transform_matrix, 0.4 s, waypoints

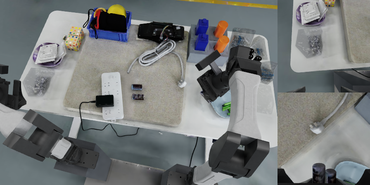R 334 -243 128, 22 31 -93, 80 -61 -2, 46. L 115 467 173, 56 -1 -83, 1 -100 1, 73. Camera -59 -45 873, 41 10 -91, 23 -97 0
right matrix: 0.566 0.796 0.215 0.334 0.733 -0.605 0.311 -0.243 0.377 -0.018 -0.926 0.128; gripper: 0.046
left matrix: 0.826 0.007 0.564 0.115 0.014 -1.000 -0.007 0.467 0.564 0.014 -0.826 0.173; gripper: 0.073

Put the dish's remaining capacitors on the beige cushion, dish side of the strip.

right matrix: 0.211 0.974 0.079 0.332 0.888 -0.225 0.400 -0.089 0.408 -0.014 -0.913 0.126; gripper: 0.001
left matrix: 0.826 0.007 0.563 0.116 0.015 -1.000 -0.008 0.467 0.563 0.015 -0.826 0.173
